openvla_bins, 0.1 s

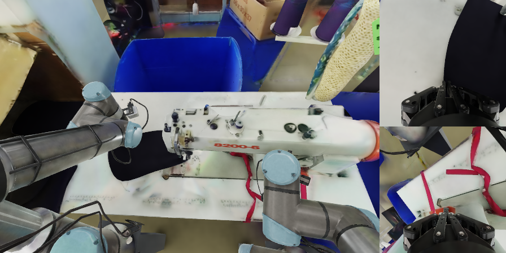R 354 173 646, 51 28 82, -78 -26 57, 0. L -281 44 842, 7 51 86, 33 80 -50, 9. Camera 749, -6 -51 -86

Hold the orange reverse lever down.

128 128 128 128 128 128 0 128 130 126 128 128 128 0
